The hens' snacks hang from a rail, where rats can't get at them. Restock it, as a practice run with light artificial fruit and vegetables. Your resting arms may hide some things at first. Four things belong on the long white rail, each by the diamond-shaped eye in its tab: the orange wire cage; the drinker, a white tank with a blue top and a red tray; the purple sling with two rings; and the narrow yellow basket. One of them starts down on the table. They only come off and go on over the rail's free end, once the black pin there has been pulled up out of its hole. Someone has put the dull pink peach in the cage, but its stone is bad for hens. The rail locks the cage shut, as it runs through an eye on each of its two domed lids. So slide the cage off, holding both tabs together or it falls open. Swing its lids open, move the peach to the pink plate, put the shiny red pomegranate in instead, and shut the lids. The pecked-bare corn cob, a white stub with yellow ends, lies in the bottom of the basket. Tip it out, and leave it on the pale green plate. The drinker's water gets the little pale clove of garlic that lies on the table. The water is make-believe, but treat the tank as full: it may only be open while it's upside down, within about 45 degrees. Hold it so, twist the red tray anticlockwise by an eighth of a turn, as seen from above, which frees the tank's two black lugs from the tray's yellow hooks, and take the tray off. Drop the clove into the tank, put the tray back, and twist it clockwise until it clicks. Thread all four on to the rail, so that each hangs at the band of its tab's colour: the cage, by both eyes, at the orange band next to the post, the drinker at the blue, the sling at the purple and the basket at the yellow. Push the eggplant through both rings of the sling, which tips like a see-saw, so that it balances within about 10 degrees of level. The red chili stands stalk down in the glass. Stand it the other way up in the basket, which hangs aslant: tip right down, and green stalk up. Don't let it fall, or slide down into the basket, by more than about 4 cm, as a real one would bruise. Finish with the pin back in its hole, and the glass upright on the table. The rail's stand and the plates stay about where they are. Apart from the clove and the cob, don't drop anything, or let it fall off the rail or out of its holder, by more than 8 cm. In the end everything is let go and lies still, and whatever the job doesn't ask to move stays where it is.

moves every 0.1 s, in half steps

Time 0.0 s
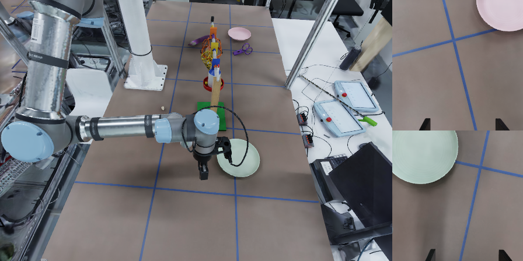C556 R503705334499600496512496401088 L534704727503600504469505405088

L497492488503516498462
L493484474508530498462
L489470446516562492462
L486456422524588490490
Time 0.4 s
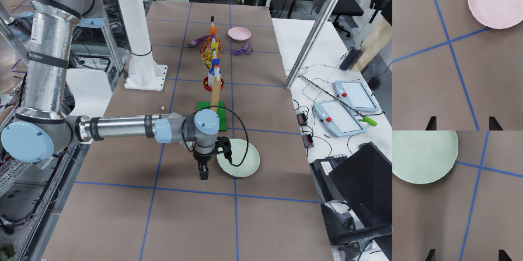C556 R503705334499600496512496401088 L534702724505600507458509410067

L482444401529614487476
L479434384535630484490
L476428375536640483500
L475424366537646480500
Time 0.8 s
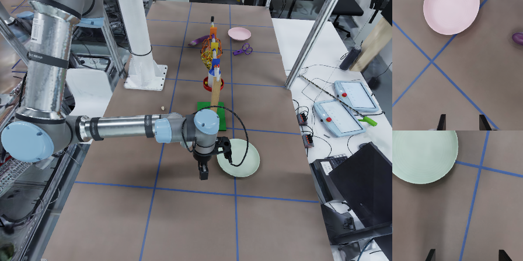C556 R503705334499600496512496401088 L532696713515598514425521437050

L474422359538648477500
L473422355538648475500
L472422349539648472500
L469424344539648467500
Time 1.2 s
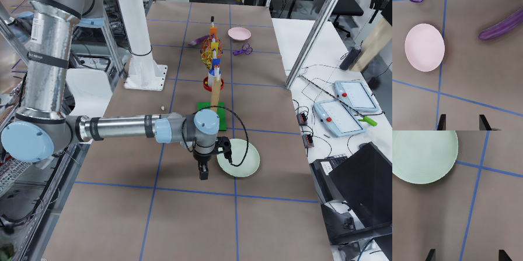C556 R503705334499600496512496401088 L528687694536592513407536505050

L467428337538646463500
L466432331538646458500
L463436322537644452500
L458440315536642448500
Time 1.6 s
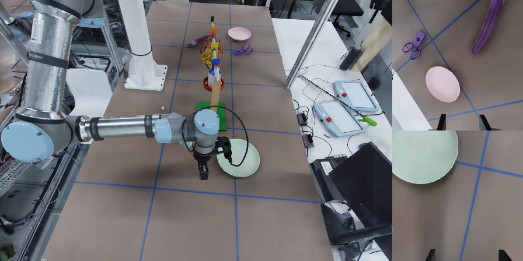C556 R503705334499600496512496401088 L524679674555584499435543562050

L455444305534638440500
L452448296531636435500
L447452284527630425500
L444454275523626418500
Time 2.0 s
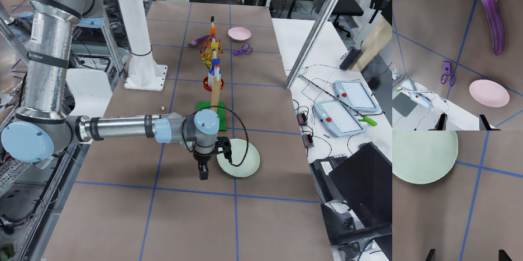C556 R503705334499600496512496401088 L519673649567569473494542590050

L440458270519612411500
L439460268514602407500
L437460265510584408500
L436460266504570409500
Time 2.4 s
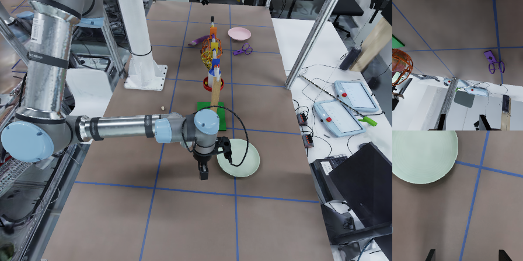C556 R503705334499600496512496401088 L513668620570545444549527583050

L438462273500550416500
L441464281500536423500
L451472317500522437500
L459476350499512452500
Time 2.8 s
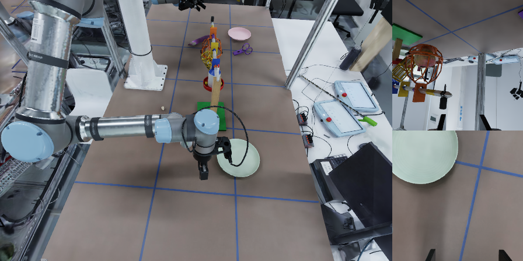C556 R503705334499600496512496401088 L506664594570522431569507572050

L472484400499506468500
L482490439500502481500
L489496467499502491500
L495498484
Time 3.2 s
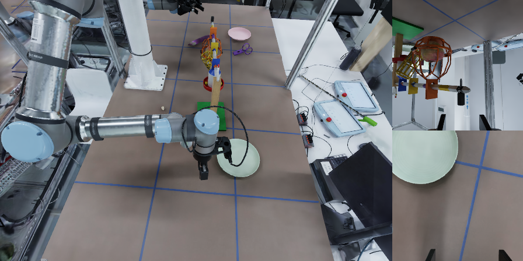C556 R503705334499600496512496401088 L503662585570514430571500571050

L498500492
hold
hold
hold
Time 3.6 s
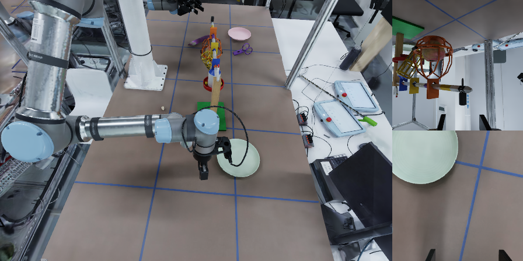C556 R503705334499600496512496401088 L503662584570514430571500571050

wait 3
L516502488
L532504476
L562508451
L583512432
L589514423
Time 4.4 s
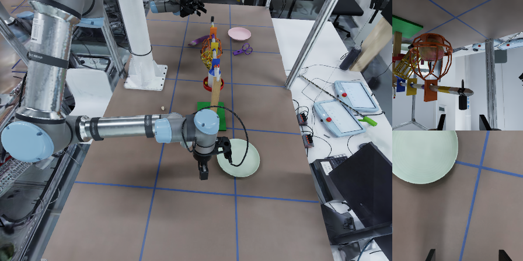C556 R503705334499600496512496401088 L509663579570514430571500570050

L589514423
L575512434
L560510445
L547508458
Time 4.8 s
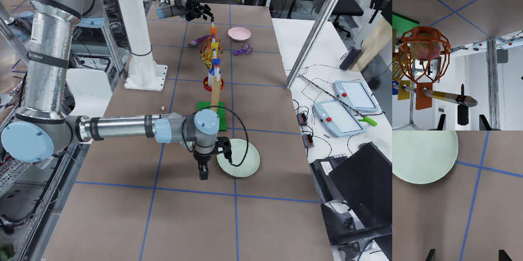C556 R503705334499600496512496401088 L517665571570514430571500570050

L536506467
L524504478500500500460
L515502486500500500460
L509502492500500500460
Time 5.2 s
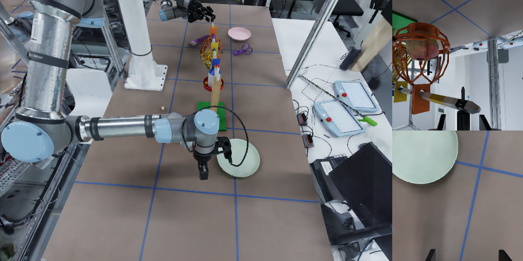C556 R503705334499600496512496401088 L521666567570514430571500570043

L505500497
L503500498502500499464
L502500499502500499478
L500500500502500499483
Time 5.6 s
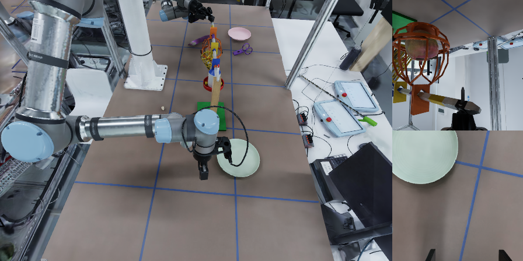C556 R503705334499600496512496401088 L522666567570514430571500570018

L500500500500500500483
L500500500500500500483
R495482519500506500477 L498476501
R490466538498512501477 L498454501
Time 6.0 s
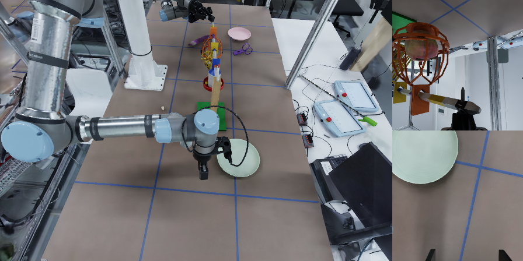C556 R502704334499600496512496401088 L522665567570514430571500570018

R480432575497522499477 L498426501
R471404606496530500490 L498404501
R464380634495538499489 L496410528508502502490
R459364653495544499500 L494422555519504505490
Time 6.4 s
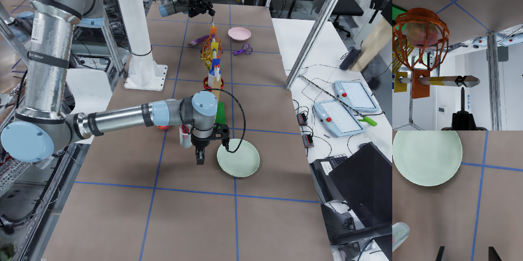C556 R500694346498600494500494400065 L522656568570515430571499570018

R457358666495548499500 L494466606539508511490
R459356676495548496500 L494508649555512518490
R463360686495550496500 L504570654568512527490
R466366691495550496500 L516620647573512533490
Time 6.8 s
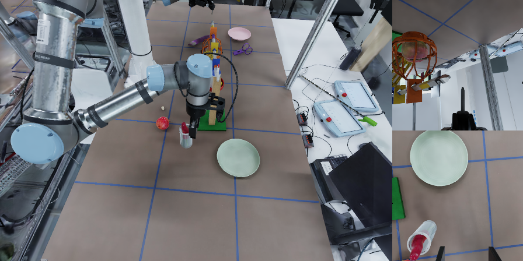C556 R495677367498600492480492402065 L522656582565534432575489566018

R470376698497550495500 L530664608575508539490
R475384702497550495500 L542692573575504543490
R481394708497550495500 L550712544572500550490
R485402712497550495500 L556720523569496552490
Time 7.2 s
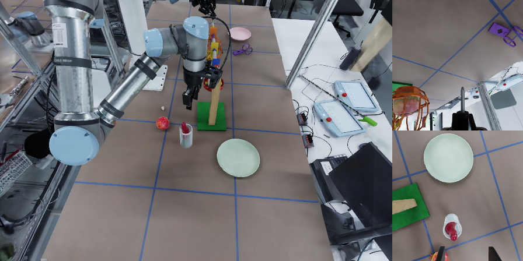C556 R493663391498600491460491409065 L527678592555564446579483559018

R491412718499550494500 L558722512565492557490
R495418720499550494500 L559722504561488559490
R500426724500550493500 L559722502557484564490
R505432726501550495500 L558722500554478566490
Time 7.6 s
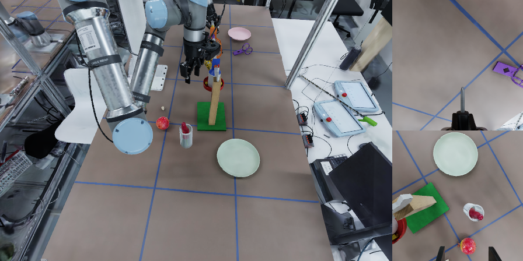C556 R493654414498600491443492418065 L533702593540585465580486558018

R513442730501550495500 L560720499547474567490
R520450731501550495500 L559720497546468568490
R528462733501552495500 L550702498535470558490
R536470733503552493500 L540686497527474549490
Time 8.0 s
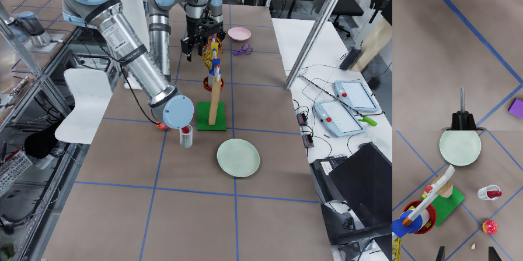C556 R495647445499600492425494434065 L541732593514598489575496566018

R543482733504552495500 L527648498518480534490
R549490732504552495500 L515616498511488522490
R555500731504552495500 L507584500506494510490
R562508731504552495500 L501564497503498505490
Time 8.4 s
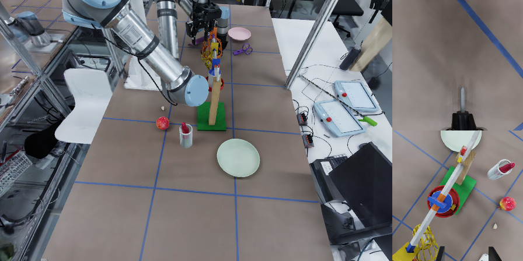C556 R500645469499600493414496449065 L544746593504600496571500570018

R566514729505552497500 L497542499
R568518730507552496500 L497526499
R570520729508552498500 L497516499500500500523
R572522728508554498500 L497508499500500500523
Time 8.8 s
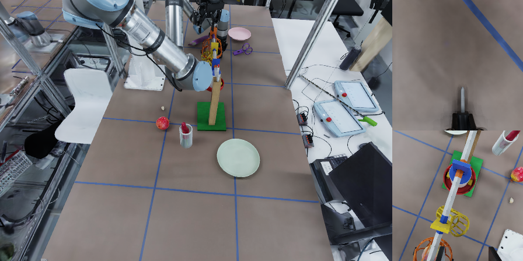C556 R510648500500600496404498472065 L544751593503600496571500571018

R568520718508552498500 L498504497500500500523
R566520710508550498500 L498504497500500500523
R554516675506542499500 L499502498500500500515
R545514644504534500500
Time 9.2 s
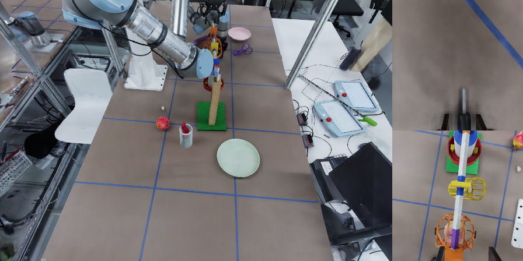C556 R517650523500600498400500490065 L544752593503600496571500571040

R528508597504522500500
R518504561503514501500
R509502534502508499500
R504500519
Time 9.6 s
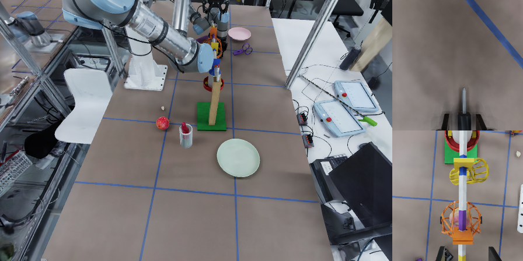C556 R521651534500600500400500500065 L544752593503600496571500571040

R502500511
R499498505
R499498503
hold
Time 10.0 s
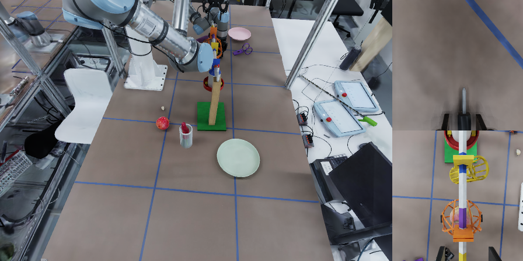C556 R521651535500600500400500501065 L544752593503600496571500571040

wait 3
R502524499 L500474500
R505548497 L500450500
R506576494 L483416529500490500500
R506600494 L468392559501480502500
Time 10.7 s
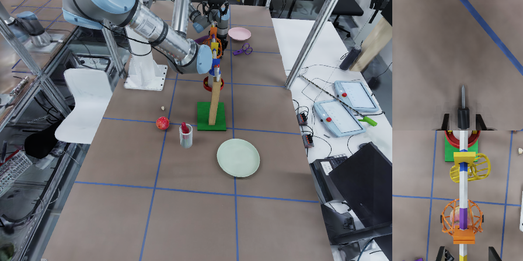C556 R521655535501600500400501500065 L543747593503600496570500571040

R506596494 L447380598502466503500
R502586496 L430376628502454503500
R502570496 L418376650503446505500
R500558496 L410378661503442505500
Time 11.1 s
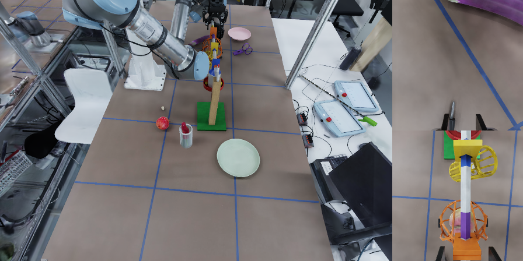C556 R522665535501600500400501500065 L536732607502600498557501582040

R500542496 L406378666503440505500
R500528496 L406378669502440503500
R501518497499500503460 L409384662502442503500
R501512497499500503460 L412388656502444503500
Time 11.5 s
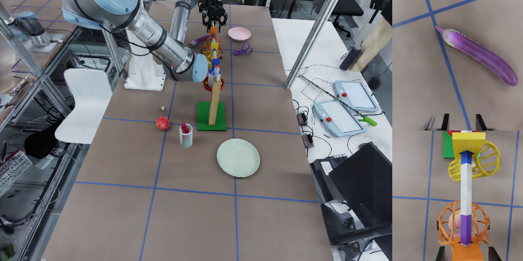C556 R521669535500600500400500500065 L525717628501600499535500594040

R501508497498500501460 L426408629502452503500
R501504497 L439424604502462503500
R502500499500500500460 L458450570501474502500
R502498499500500500461 L475470543501484502500
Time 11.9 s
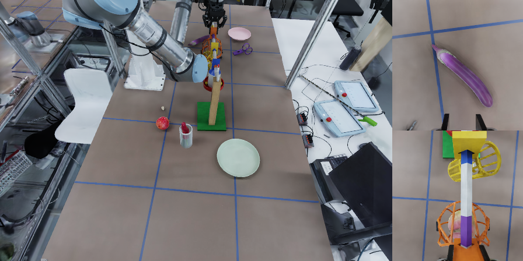C556 R522670534500600500400500500039 L517708641500600500519500598040

R502496499500500500461 L486484523500492500500
R502496499500500500461 L493494511
L496498505
hold
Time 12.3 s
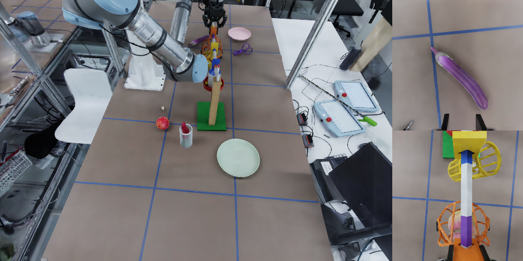C556 R522670534500600500400500500039 L516706643500600500516500599040

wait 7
R500494500
R500490500
R501490525
R500490551
R501490583
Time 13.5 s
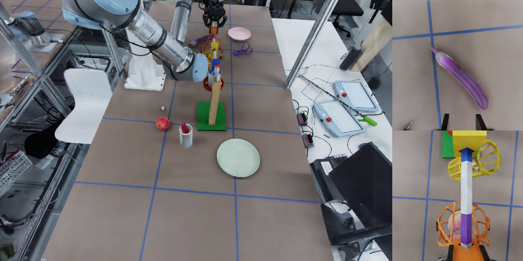C556 R522670536499600499400499501039 L516706643500600500516500599040

R501490609
R500490624
R499490634
R499490638
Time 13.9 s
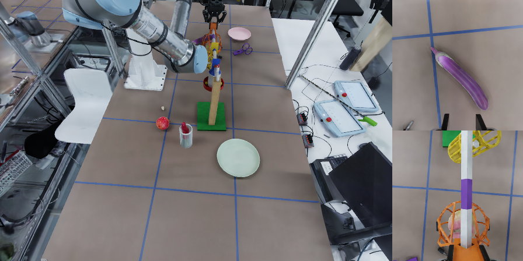C556 R522670550499600499400499501039 L516706643500600500516500599040

R499490641
R499490641
R499490641
R499490641
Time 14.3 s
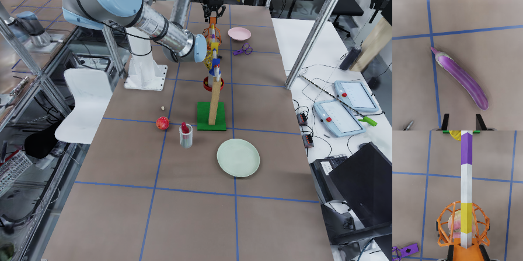C556 R522670564499600499400499501039 L516706643500600500516500599040

R499490641
R475494629
R451498616
R401506580502512499490
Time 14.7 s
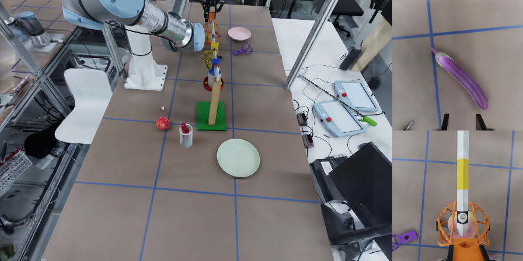C556 R519670582499600499400499501039 L516706643500600500516500599040

R359514550502524499490
R347520506502550499490
R349528470502572499490
R383536426500590500490
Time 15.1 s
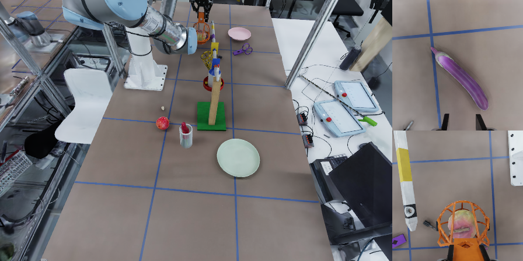C556 R502673584500600500402500518039 L516706643500600500516500599040

R414538396500602500490
R448538370500606500490
R471538354500610500490
R487538347500610500490
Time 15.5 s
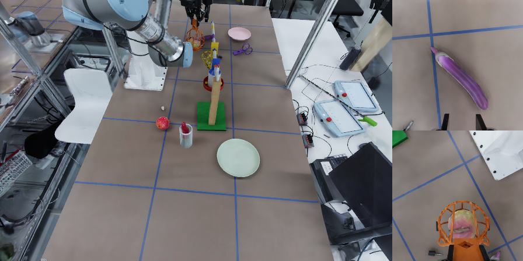C556 R494679570499600500419500558039 L516706643500600500516500599040

R496540342500610500490
R505538338499612498490
R507538337499612498490
R506542335499610498490
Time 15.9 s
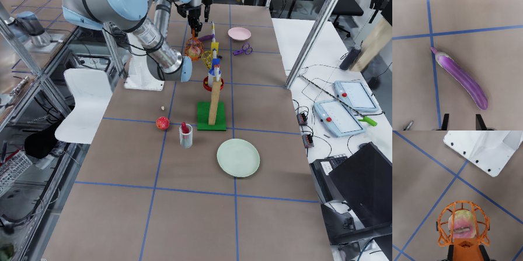C556 R494685551500600499454500589039 L516706643500600500516500599040

R506548333502610499490
R502574337502590499490
R501598343502572499490
R501614378502546499490
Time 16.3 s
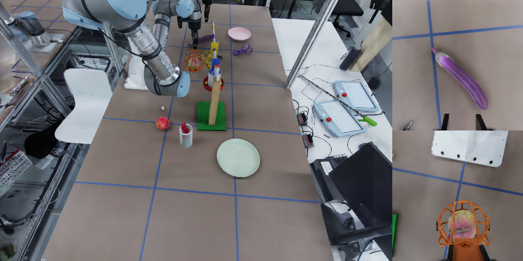C556 R494692534500600500488500599039 L516706643500600500516500599040

R499622409502528499490
R501604443500514500490
R500582469500508500490
R501562486
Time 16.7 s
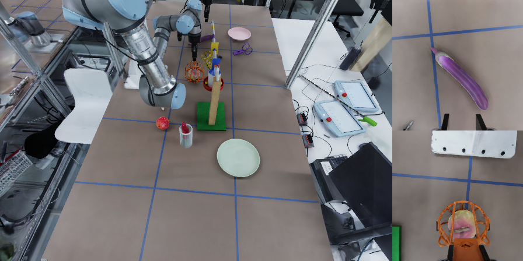C556 R494706523500600500500500600039 L516706643500600500516500599040

R501548495
R502530499
R500518500
R501508502502500499531
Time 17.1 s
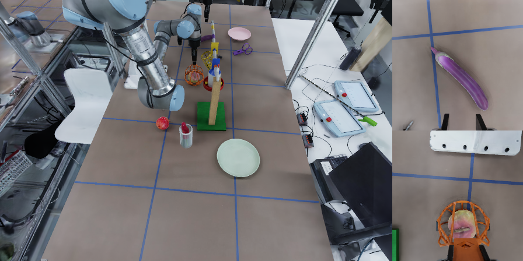C556 R494712522499600499501501600039 L516706643500600500516500599040

R501502502502500499531
R501498502502500499531
R501496502500500500531
R501496502500500500528
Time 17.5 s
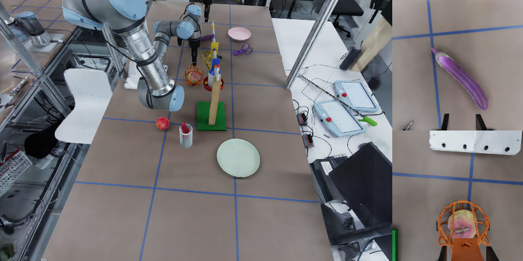C556 R494712522500600500500500600065 L516706643500600500516500599040

R501496502500500500511
R501496502
R501496502
R501496502
hold
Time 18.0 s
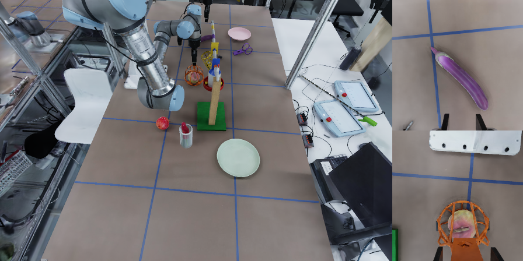C556 R494712522500600500500500600070 L516706643500600500516500599040

hold
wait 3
R500476500
R500450500
R500406500
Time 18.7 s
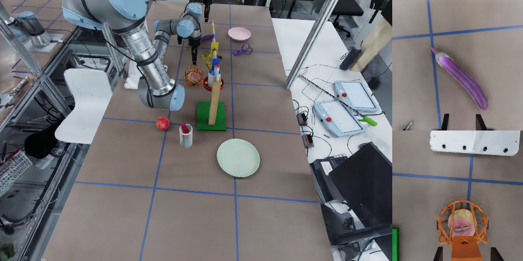C556 R494709522500600500500500600070 L516706643500600500516500599040

R500370500
R499344494500474500470
R498330489499448498470
R496340486500414500470
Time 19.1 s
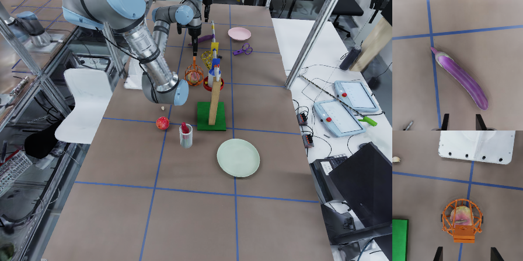C556 R494695522500600500495500600070 L516706643500600500516500599040

R498356485500390500490
R498370485498372501482
R498380485498362501500
R499384487498356501500
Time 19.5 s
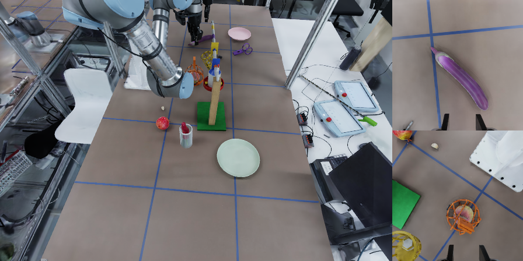C556 R494675520500600499444500583040 L516706643500600500516500599040

R497386488498354501500
R501386486500354500500
R502388485501354502500
R514392477501354502500
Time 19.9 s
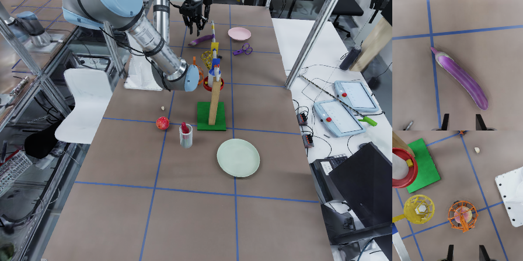C556 R494662519500600499406500535040 L516706643500600500516500599040

R524398469501352502500
R542412461501352502500
R555424453501352502500
R568440447500352500500
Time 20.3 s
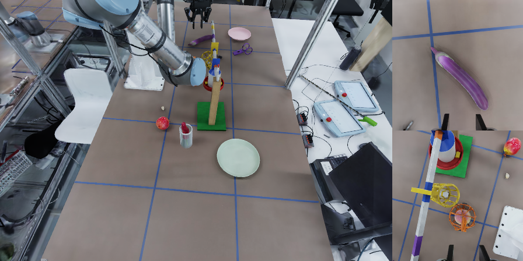C556 R498651515500600499402499482040 L516706643500600500516500599040

R577454442500352500500
R587466438505354504500
R593476437509358511500
R603496438517370532500
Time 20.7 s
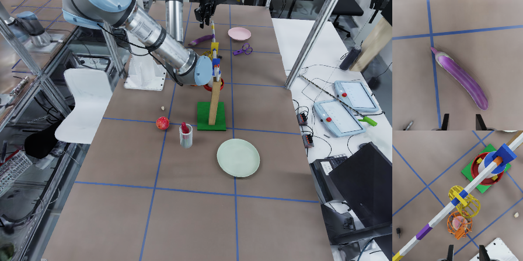C556 R508646508498600500435499424040 L516706643500600500516500599040

R610512438522380552500
R612522442524392567500
R613528443526402578500
R600524453525418572500
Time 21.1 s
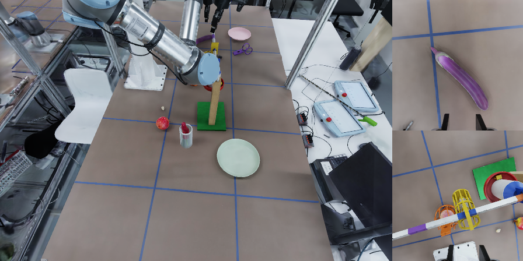C556 R520648501476597500474494404040 L516706643500600500516500599040

R588520461522432564500
R565514472519452547500
R542508481514470531500
R524504490509484518500
